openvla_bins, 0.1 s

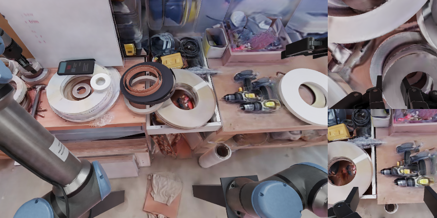R 376 -151 467, -6 -5 100, 100 -3 5, 87. L -662 -199 832, -3 42 91, -70 -66 29, 27. Camera 762, 3 -41 -91

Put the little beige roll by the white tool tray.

128 128 128 128 128 128 254 129 124 115 129 128 128 0
